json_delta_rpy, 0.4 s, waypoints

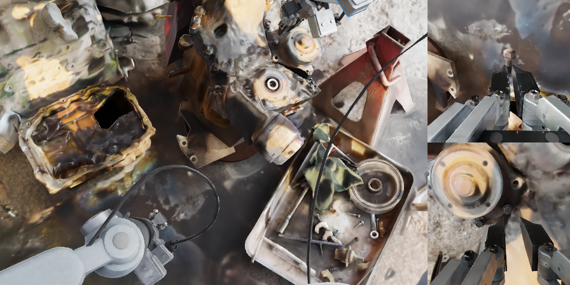R 629 -337 402, 20 17 -97, -20 97 13, 17. L 383 42 177, 31 -23 -92, -23 92 -31, 6. Camera 104 6 1195, 38 -13 -92, -33 -94 0

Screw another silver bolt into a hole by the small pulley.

{"right": {"position": {"x": 1.5, "y": -0.1, "z": 0.8}, "rotation": {"roll": -3.0, "pitch": -2.0, "yaw": 16.3}, "grip": 0.16}, "left": {"position": {"x": 27.2, "y": -24.0, "z": 67.0}, "rotation": {"roll": -15.7, "pitch": 0.5, "yaw": 19.7}, "grip": 0.00}}
